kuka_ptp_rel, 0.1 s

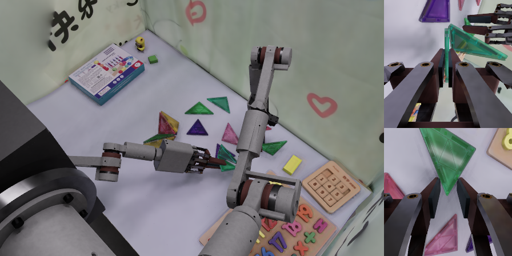R joints 152 -98 -118 -44 7 114 89, 559 -190 24, -7 -29 -95, -92 -35 18, 24. L joints -71 -105 153 -99 43 42 -135, 407 -150 54, 66 -59 -47, 59 2 81, 5. Camera 55 -378 892, 39 37 -84, 68 -73 -1

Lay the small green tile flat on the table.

R: PTP_REL {A1 0.18, A2 -0.12, A3 0.04, A4 0.04, A5 -0.10, A6 0.17, A7 0.30}
R: GRIP(10.1)
L: GRIP(0.0)
